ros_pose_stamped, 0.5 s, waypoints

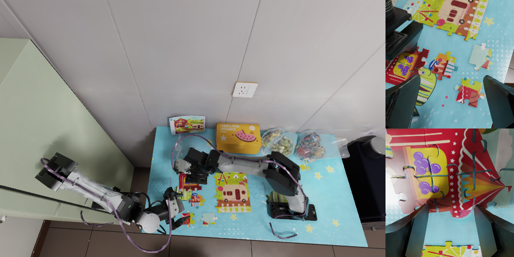R 139 29 18, -1 37 -93, 100 5 1, 60. L -19 82 127, 38 -86 -35, -92 -40 -1, 84. Camera -126 46 1001, 47 2 -88, 6 -100 1
right_pose: {position: {x: 0.1387, y: 0.0294, z: 0.0183}, orientation: {x: -0.677, y: -0.712, z: -0.131, w: 0.134}}
right_gripper: {position: 0.0604}
left_pose: {position: {x: -0.0186, y: 0.0822, z: 0.1267}, orientation: {x: 0.688, y: -0.452, z: 0.477, w: 0.309}}
left_gripper: {position: 0.0840}

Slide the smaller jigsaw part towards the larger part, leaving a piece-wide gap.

right_pose: {position: {x: 0.1360, y: 0.0231, z: 0.0211}, orientation: {x: -0.678, y: -0.715, z: -0.114, w: 0.126}}
right_gripper: {position: 0.0605}
left_pose: {position: {x: -0.0187, y: 0.0825, z: 0.1261}, orientation: {x: 0.688, y: -0.450, z: 0.478, w: 0.309}}
left_gripper: {position: 0.0844}
